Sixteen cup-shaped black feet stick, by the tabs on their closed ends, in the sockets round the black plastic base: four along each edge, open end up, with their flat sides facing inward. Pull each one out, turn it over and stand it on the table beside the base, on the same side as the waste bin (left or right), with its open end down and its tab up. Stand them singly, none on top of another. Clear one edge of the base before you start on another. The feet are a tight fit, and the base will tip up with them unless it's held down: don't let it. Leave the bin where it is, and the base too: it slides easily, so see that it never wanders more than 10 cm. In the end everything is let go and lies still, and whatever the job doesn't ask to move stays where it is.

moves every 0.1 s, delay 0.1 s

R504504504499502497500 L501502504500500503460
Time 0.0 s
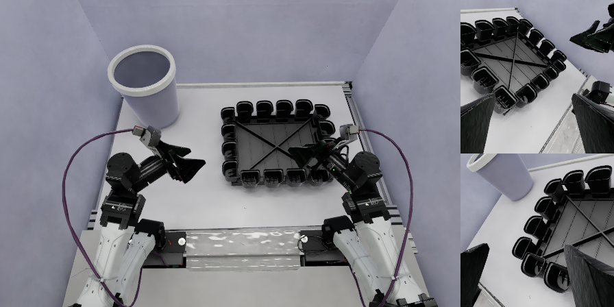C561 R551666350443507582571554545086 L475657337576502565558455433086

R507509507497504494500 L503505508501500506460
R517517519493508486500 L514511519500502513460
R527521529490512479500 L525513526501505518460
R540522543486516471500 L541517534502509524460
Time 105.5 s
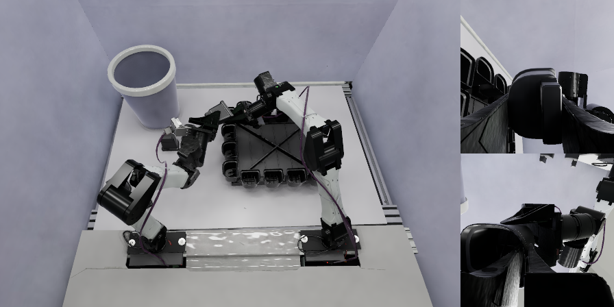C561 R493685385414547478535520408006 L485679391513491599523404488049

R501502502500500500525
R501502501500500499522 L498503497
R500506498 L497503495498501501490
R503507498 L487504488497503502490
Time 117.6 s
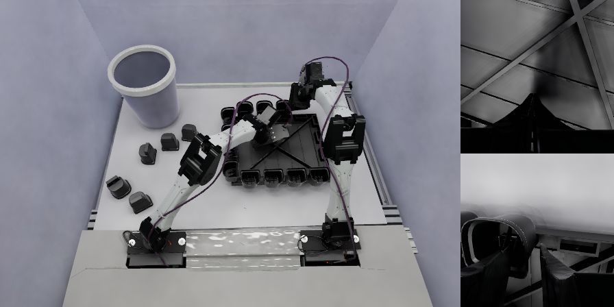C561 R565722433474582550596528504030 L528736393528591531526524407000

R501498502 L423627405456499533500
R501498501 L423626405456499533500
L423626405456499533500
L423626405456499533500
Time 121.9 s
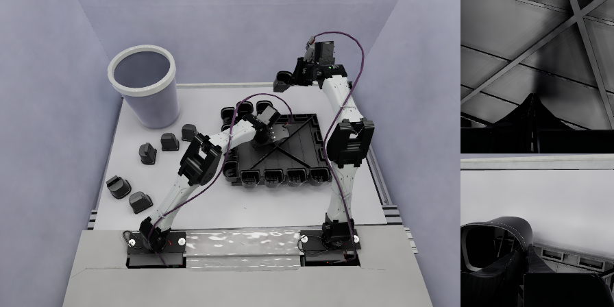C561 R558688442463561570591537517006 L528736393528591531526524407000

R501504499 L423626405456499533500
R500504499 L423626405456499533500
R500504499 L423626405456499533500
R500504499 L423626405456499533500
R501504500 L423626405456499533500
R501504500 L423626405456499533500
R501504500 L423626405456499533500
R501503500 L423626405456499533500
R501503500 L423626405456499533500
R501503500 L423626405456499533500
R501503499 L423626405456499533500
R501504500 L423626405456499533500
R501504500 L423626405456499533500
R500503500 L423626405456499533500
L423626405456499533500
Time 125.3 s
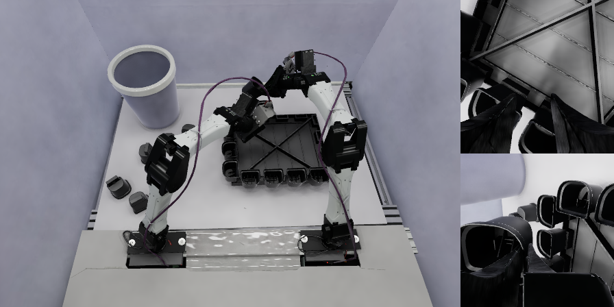C561 R523684422424550542556583501006 L514707390545577546556516418040

R448468456483488522495 L465431489507482449534
R450466456483487522495 L463430487508484448520
R451469456481487520495 L460428484511488446500
R453472455480486519495 L458426483513491446500
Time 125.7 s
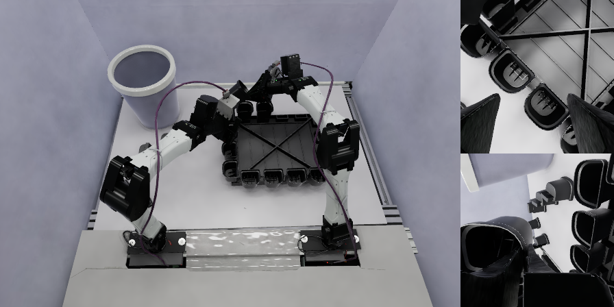C561 R508681412413542527541591489006 L496693385558553562576492435076

R453473456479486518495 L456429478516495447500
R454477456477485516495 L455431475518499449500
R455482457476485514495 L456437472520502454500
R456488458474484512495 L457441470521505459500
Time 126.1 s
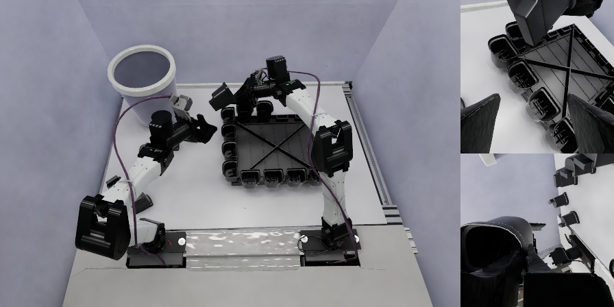C561 R494674401406533510529592476006 L477678380562516576576463446076

R457492460475484510495 L465450474521506466500
R457493462476485509495 L471458477520507472500
R463491467481487507495 L487469487515507479500
R468487470487489506495 L497480496511507485500
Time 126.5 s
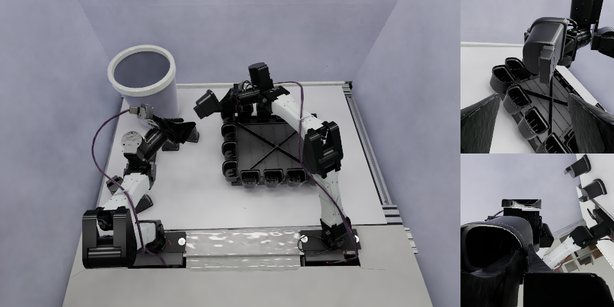C561 R480674390404526492527586458006 L461668377558484580564449443076

R479487478492492505495 L508486497507507491500
R487489484496494504495 L510489496506506495500
R494493490497496503495 L511488495505505497500
R498495493499496503495 L512489497505504499500
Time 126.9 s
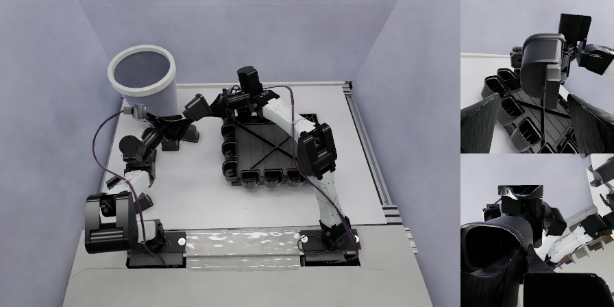C561 R473672384404522484527583452006 L460666378559476577557445439076

R499496494499496503495 L514490502504503499500
R499497494499496502495 L515488506504502499500
R499497494499496502495 L515486511504501499500
R499498494499496502495 L514487513504500499500
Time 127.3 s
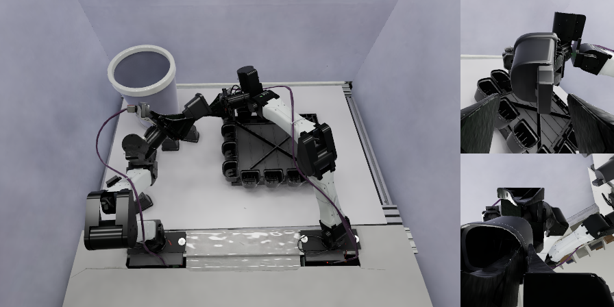C561 R473671384404522484527584452006 L464665379562474575555446436076

R499498494499497502495 L511489513
R499499495 L509492511
R499500496 L505494507
R500502498 L504496504
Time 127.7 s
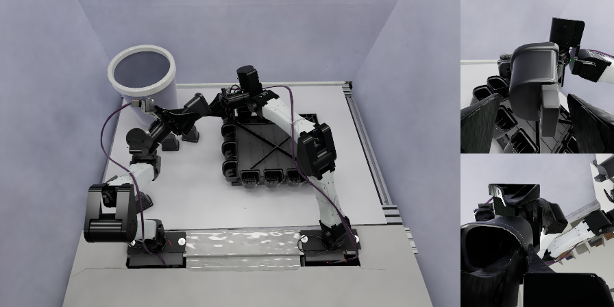C561 R473670383404519482526584452006 L467662382562473574554446435076

R501504499 L503497502
R501504500 L503497502
R501504500 L503497501
R501503500 L503497501
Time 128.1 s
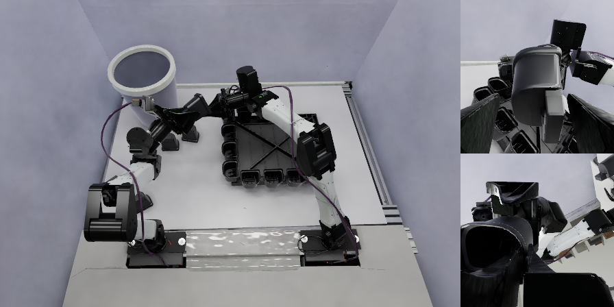C561 R472670383404519481526584452006 L467662383561473574554446436076

L503497501
L502497501
R500498501 L500497500
R500497501 L500497499
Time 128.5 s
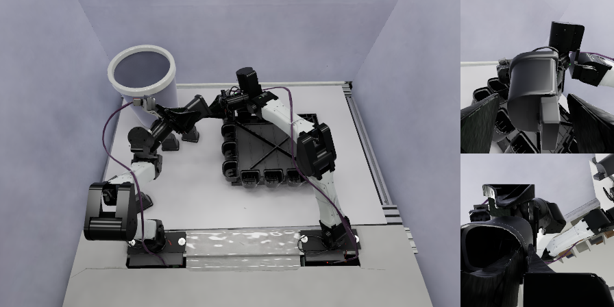C561 R473671383404520481527583451006 L468662383561473574555447435076

R500497501 L500497499
R500497501 L500497499
R500498501 L500497499
R500497501 L500497499
R500498501 L500498499
R500498501
R500498501
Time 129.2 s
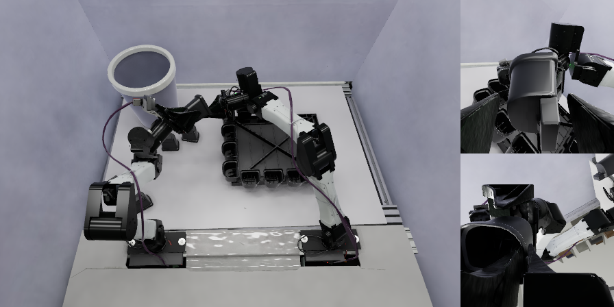C561 R473671383404520481527583451006 L468662383561472574555447435076

R500498501
R500498501
R500498501
R500498500
R500498500
R500498500
R501498500
R501498500
R501498500 L500500501499500500460
